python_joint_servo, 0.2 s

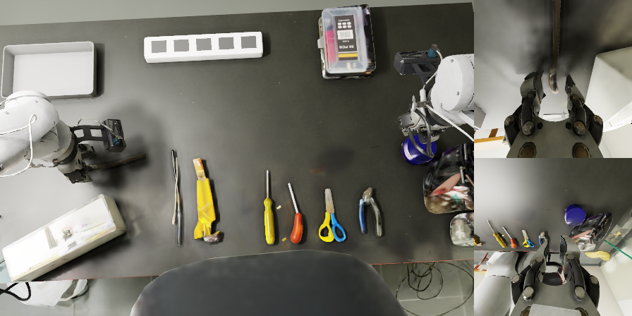R joints 58 -51 -77 -99 50 17 50, 400 -347 165, 0 0 -100, 3 -100 0, 20. L joints -20 -49 57 -82 14 -38 -32, 385 336 20, -14 -4 -99, -96 -25 14, 40. Camera 199 5 969, 20 -1 -98, -6 -100 0
right.servo_j([1.009, -0.886, -1.344, -1.735, 0.874, 0.290, 0.872])
right.gripper.move(0.020)
left.servo_j([-0.342, -0.854, 0.993, -1.430, 0.243, -0.665, -0.564])
left.gripper.move(0.040)

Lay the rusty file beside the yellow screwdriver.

right.gripper.move(0.021)
left.servo_j([-0.335, -0.857, 0.992, -1.425, 0.246, -0.663, -0.559])
left.gripper.move(0.000)
